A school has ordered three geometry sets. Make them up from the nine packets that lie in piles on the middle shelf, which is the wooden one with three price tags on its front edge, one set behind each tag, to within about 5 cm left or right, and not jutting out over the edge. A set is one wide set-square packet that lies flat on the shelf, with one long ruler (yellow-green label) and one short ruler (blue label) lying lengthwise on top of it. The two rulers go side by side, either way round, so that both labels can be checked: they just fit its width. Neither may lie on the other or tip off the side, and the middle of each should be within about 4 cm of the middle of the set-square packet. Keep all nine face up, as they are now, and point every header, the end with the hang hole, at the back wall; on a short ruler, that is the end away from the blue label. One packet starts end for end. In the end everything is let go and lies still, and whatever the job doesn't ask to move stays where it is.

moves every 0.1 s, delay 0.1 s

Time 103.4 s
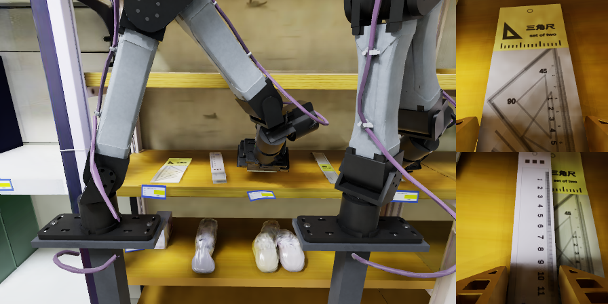C518 R597569413503565576600492503034 L520566416499564577600506496073

R503494508505499499500 L505507510504499497500
R502494508505499499500 L504509509503499498500
R503494508505499499500 L503509509503499498500
R502494508505499499500 L505506509503499497500
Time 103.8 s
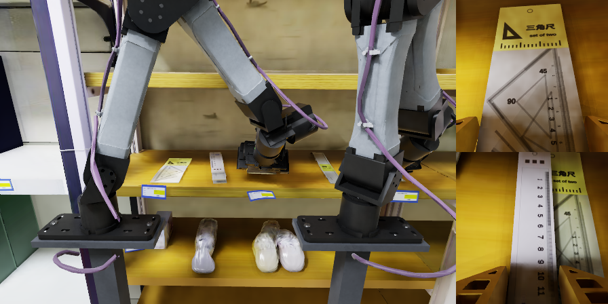C518 R597569413503565576600492503034 L520568417499564576600507496073

R502494508505499499500 L506503509504498496500
R502494508505499500500 L507502508504498496500
R502494507504499500500 L506501508504498496500
R502494507504499500500 L506500508504499496500
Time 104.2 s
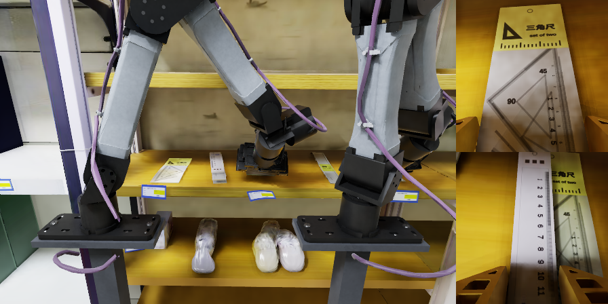C518 R597569413503565576600491503034 L520569417498565576600507496073

R502494507504499500500 L507500508504499496500
R502494507504499500500 L507500508504498496500
R502494508504499500500 L507500508504498496500
R502494507504499499500 L507499509504498496500
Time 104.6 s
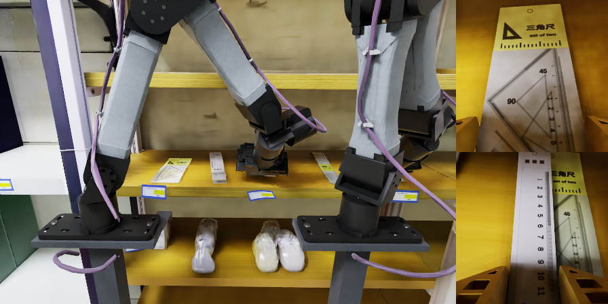C518 R597569413503565576600492503034 L519569417498565576600507496073

R502493507504499499500 L507499508504499496500
R502493507505499499500 L507499508504499496500
R502493506504499499500 L507500508504498496500
R502494506504499499500 L507499508504498496500
